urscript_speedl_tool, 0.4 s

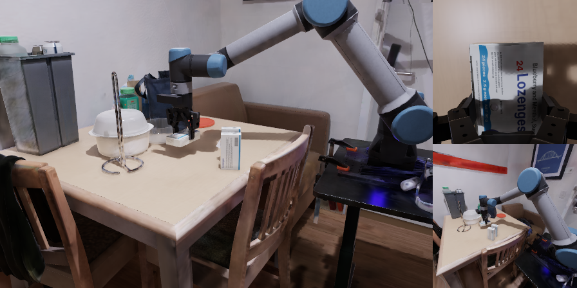R -119 373 1143, 2 100 0, -83 1 55, 60. Camera 446, 0 34 94, 100 0 0

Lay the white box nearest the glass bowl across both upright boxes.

speedl(in_tool([0.001, -0.001, 0.000, 0.00, 0.00, 0.00]), a=5)
rq_move(75)
